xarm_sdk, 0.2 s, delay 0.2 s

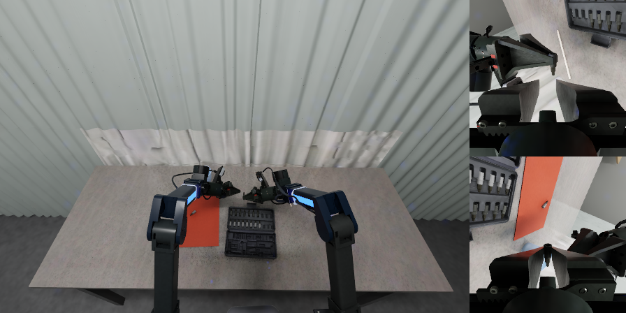R 452 0 175, 16 86 -49, -27 51 82, 11. L 464 39 204, 17 -87 -46, 31 49 -82, 22. Camera -56 67 1016, 67 -2 -74, -3 -100 0
right.set_servo_cartesian([451.5, 0.0, 174.7, 120.8, 18.1, 179.9])
right.set_gripper_position(111)
left.set_servo_cartesian([464.3, 39.4, 204.1, -119.4, 20.3, 179.7])
left.set_gripper_position(219)

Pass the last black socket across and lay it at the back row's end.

right.set_servo_cartesian([453.3, 0.8, 180.0, 120.2, 20.0, 180.3])
right.set_gripper_position(0)
left.set_servo_cartesian([467.9, 40.4, 200.1, -120.2, 20.0, 180.0])
left.set_gripper_position(222)
